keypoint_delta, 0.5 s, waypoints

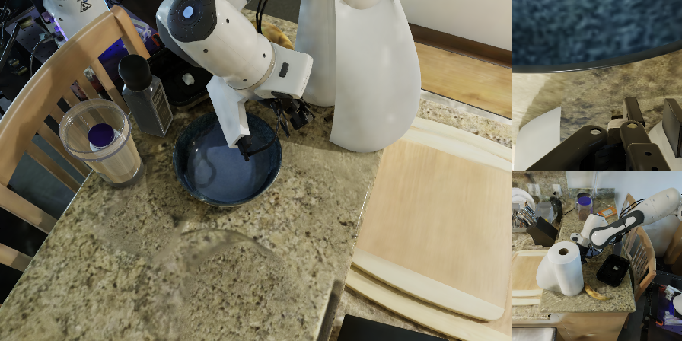R 101 615 430, 52 83 18, -33 1 94, 22. Camera 641, 0 90 44, 100 0 0

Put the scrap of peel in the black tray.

R523492493506496506511495498
